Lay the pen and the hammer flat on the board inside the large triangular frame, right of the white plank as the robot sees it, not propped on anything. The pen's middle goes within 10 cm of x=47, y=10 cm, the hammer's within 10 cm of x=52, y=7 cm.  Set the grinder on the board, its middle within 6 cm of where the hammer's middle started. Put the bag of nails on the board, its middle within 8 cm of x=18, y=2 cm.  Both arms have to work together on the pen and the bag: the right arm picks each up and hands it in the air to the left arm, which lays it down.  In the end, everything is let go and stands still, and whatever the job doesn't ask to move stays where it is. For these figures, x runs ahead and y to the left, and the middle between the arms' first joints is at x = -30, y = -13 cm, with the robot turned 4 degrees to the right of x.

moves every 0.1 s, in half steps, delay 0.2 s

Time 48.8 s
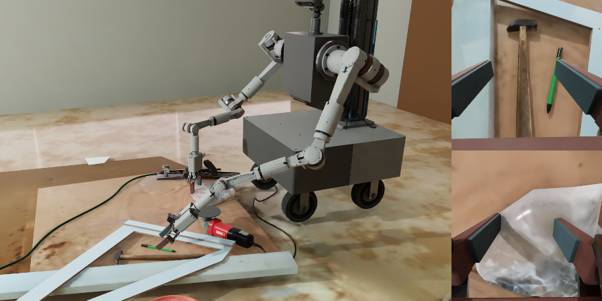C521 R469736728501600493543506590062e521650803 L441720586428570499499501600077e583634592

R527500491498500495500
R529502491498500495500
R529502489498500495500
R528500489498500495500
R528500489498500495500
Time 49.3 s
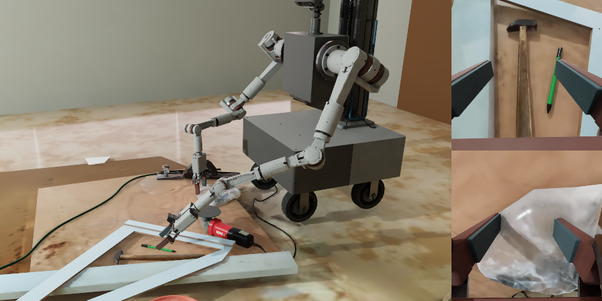C521 R476736726506599491543506590062e523651803 L441720586428570499499501600077e583634592

R528502489498500495500
R527502491499500496500
R527500491500500494500
R528500489498500493500
R528500489
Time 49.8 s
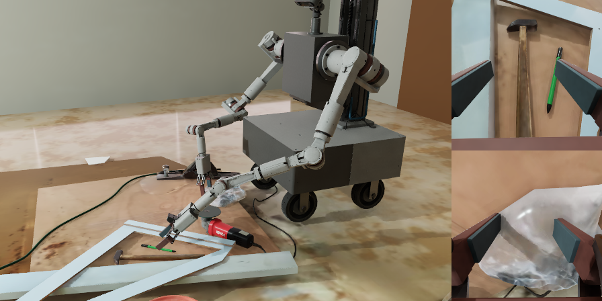C521 R483736723510599490543505590062e525652803 L441720586428570499499501600077e583634592

R529502489498500495500
R529502489498500495500
R528500489498500495500
R527502491498500495500
R511490498
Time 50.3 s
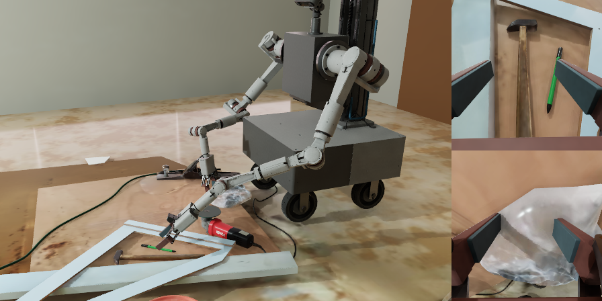C521 R489736720515598488544505590062e527653802 L441720586428570499499501600077e583634592

R497478503
R490478503
R496478501
R500474500
R501472498
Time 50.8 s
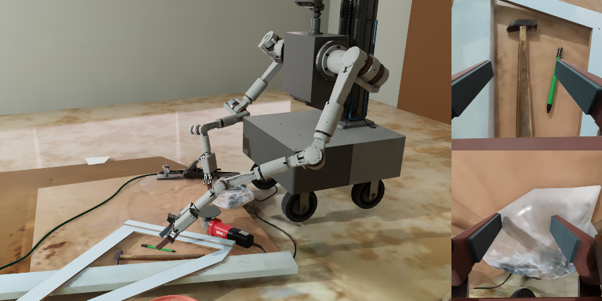C521 R492733720517598487543504590062e528653802 L441720586428570499499501600077e583634592

R500472500
R501472498
R499472497
R498480499
R498490499
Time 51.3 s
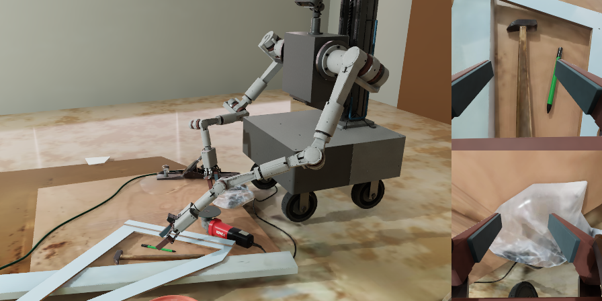C521 R492726720517598487543504590062e527653803 L441720586428570499499501600077e583634592

hold
hold
hold
R502502501498496499500e500500506
R510506502492488497500e499502519
R518512504482480496500e501506539
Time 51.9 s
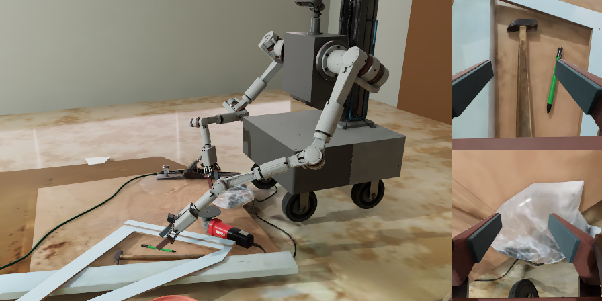C521 R492724720517598487543504590062e526653804 L441720586428570499499501600077e583634592

R523514508476474496500e503506556
R529514515472470496500e504506565
R532512516469468497500e506504572
R533508521467470497500e507502575
R530502522467472498500e507498575
